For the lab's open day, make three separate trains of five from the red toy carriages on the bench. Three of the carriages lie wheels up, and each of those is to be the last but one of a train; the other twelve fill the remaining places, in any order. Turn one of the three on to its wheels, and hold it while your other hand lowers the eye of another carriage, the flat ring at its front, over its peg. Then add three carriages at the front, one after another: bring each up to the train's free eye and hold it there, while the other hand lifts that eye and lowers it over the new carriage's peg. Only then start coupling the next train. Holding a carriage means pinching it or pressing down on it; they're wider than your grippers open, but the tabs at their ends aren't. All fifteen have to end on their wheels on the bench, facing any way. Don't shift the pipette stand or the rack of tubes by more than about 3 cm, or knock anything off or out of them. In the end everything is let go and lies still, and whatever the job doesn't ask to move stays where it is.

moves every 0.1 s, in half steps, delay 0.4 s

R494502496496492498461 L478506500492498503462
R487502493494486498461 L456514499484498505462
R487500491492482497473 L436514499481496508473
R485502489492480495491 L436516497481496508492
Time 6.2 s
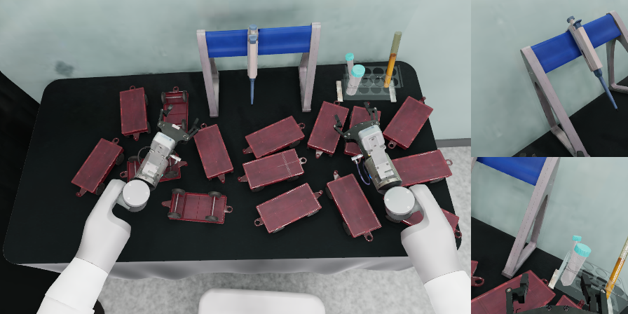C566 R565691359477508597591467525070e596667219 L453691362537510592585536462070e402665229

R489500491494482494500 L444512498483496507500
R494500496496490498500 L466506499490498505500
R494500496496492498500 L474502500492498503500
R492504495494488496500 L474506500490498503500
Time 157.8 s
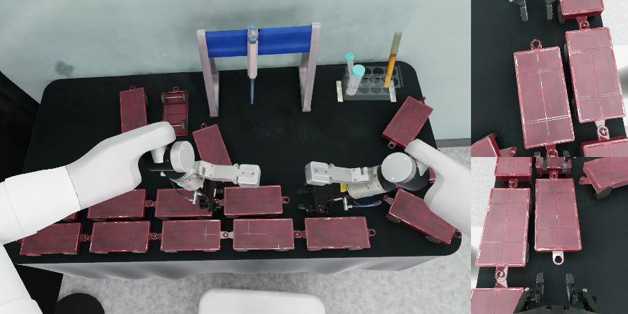C566 R530706305430571503504500600030e616627242 L475706307526596496486500401031e396612270

R557500481500506500500 L501500512503520508500
R575502480498508498500 L501498512503522510500
R545502486 L501498510502514506500
R547502486500504500500 L503500510504514506500
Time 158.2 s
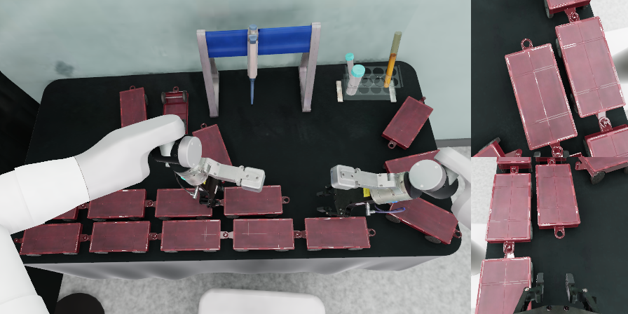C566 R541705303429571506508500600030e621624235 L475706308521598494473500404031e401609273

R559500481500506502500 L501500512505520508500
R577504480498510500500 L503498512505524508500
R549504486 L501498510504514506500
R549504486500506498500 L501498508504512506500
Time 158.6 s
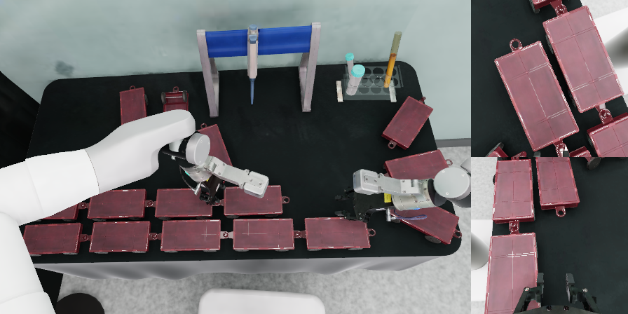C566 R552705300430571509512500599030e624621228 L475706310515599494461500408031e405607276

R559500483500506500500 L501500510505518508500
R577502480498508500500 L503498512505524508500
R549504488 L501498510502514504500
R547504486498506498500 L501498510504514504500
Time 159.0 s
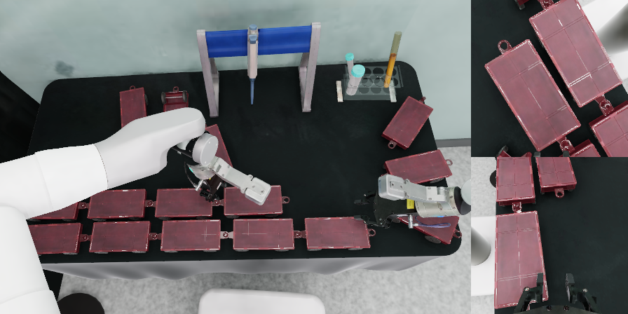C566 R563705297430571512516500599030e626618223 L476706312510599495449500414031e408606278

R559500481500506500500 L499500512507520508500
R577502480500508500500 L503500512507522508500
R549504486 L503498508504514504500
R547504486498506498500 L501498508504514504500e516482505
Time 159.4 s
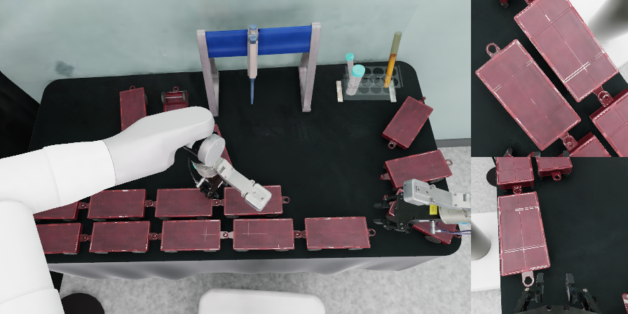C566 R574705294431571514520500598030e627615218 L476706313505600496439500421031e412604279

R559500483500508500500 L501498510506520506500e521478506
R579502480500510500500 L501498512509522507500
R551504486498506498500 L501498510504514506500
R549504486498508498500 L502498506504514504500
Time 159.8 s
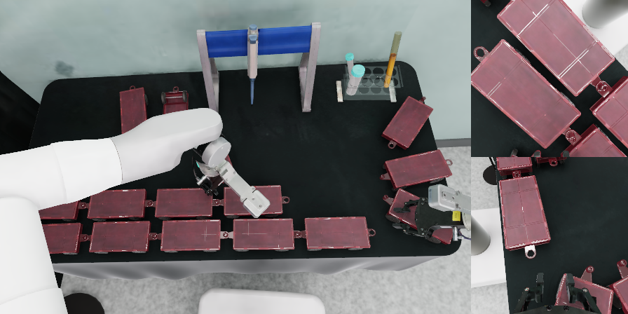C566 R585705291431570517524500597030e627613215 L476706315501600499429500430031e415603280

R559500483500510500500 L503498512508520503500
R578502478500514500500 L503498510508524505500
R549504486498510500500 L502498504504514504500
R547504486498512498500 L502498506504514502500
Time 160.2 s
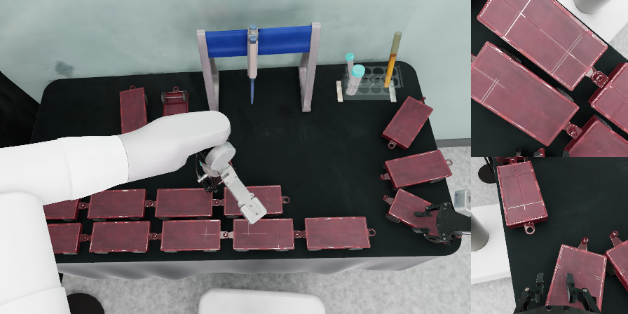C566 R596705289432570521529500596030e628612212 L476706317497600504420500439031e418600282

R549502486500514500500 L503500510506518504500
R557502481500516498500 L503500508506516504500
R545502484498514498500 L504498504504514502500
R531502490500510500500 L502498504504510502500
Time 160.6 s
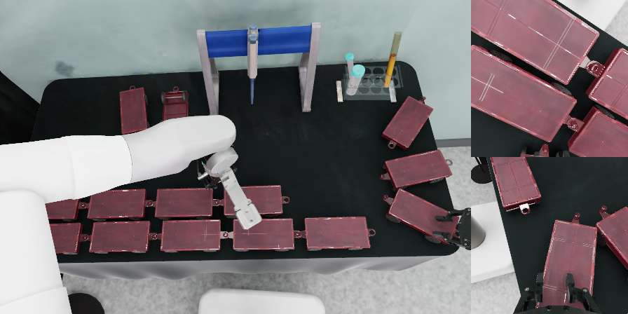C566 R607705286434570526536500593030e628611210 L476706318495600509413500450031e419599282

R523506492500508500500 L502500504504506502500
R521510492498510500500 L502504502502506500500
R520508494500510500500 L500504502
R519508492500508500500 L500504502502504502500
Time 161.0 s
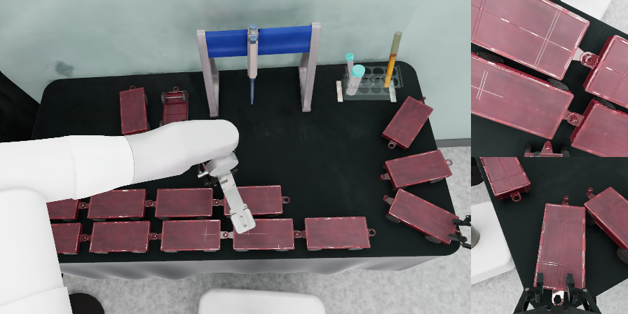C566 R616705284437570532545500589030e628610209 L477706320495599513408500460031e420598282

R517508493500506500500
R516508495500506498500 L502502500
R508504497 L500506502502506500500
L500510504504510500500
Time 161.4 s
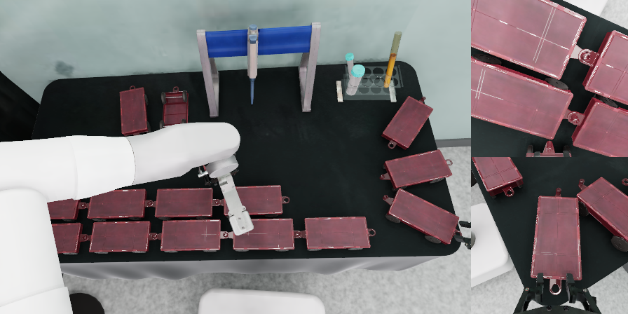C566 R620707283438570536550500586030e628609208 L477707320495599514407500463031e421597282

L500508500502506502500
Le496510500
Le494510500
hold
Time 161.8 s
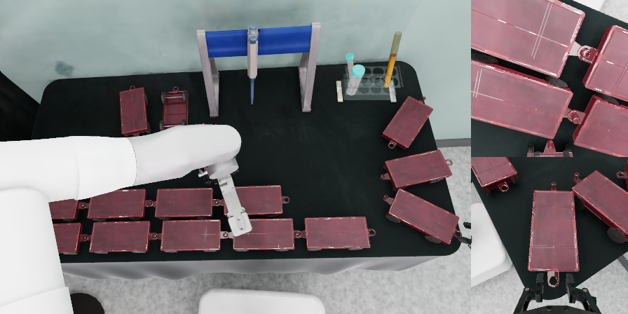C566 R622708283440570538553499585030e628609208 L477707321495599516406501466031e421598282

hold
hold
hold
R498508500 L498516506
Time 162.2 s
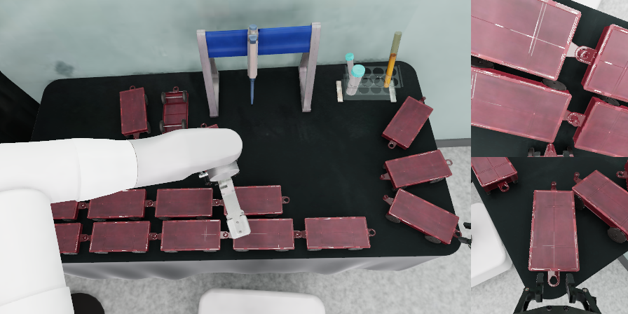C566 R622708282440571538553500585030e628609208 L477708321494598517405500468031e421599283

R498512500 L499530508
R498512500 L500532504
R498514502 L502526502
R496516502 L500522502
R496512502 L500516500e496518500
R498510502 L502508498e494514498
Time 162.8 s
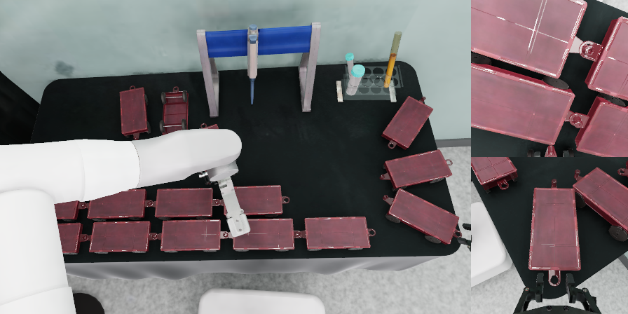C566 R622709282440571538553500585030e628610208 L477712322494598517405500467031e422601283

R498512504 L502504496
R496510502
R496510502
R496510502
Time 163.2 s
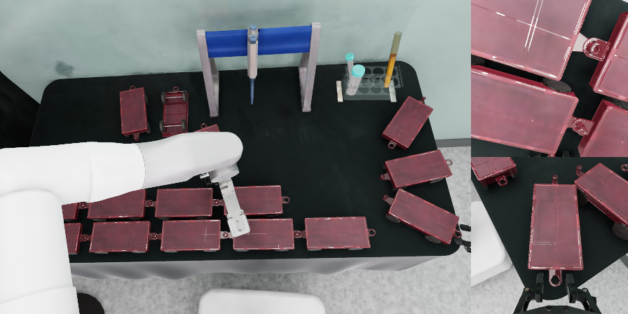C566 R622712282440571538553500585030e628611210 L477715323494598517405500468031e422604283

R496510502
R496508502
R498504502
hold
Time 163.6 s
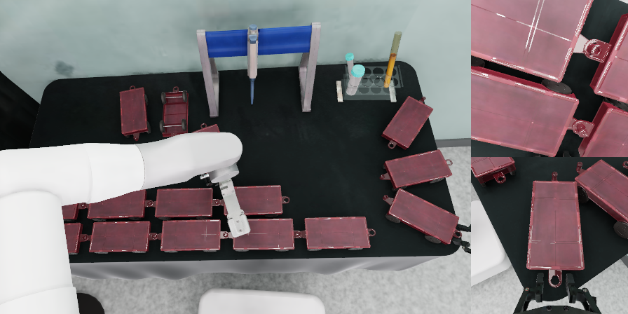C566 R622714282440571538553500585030e628612211 L477715323494598517405500468031e422605283

hold
hold
hold
hold
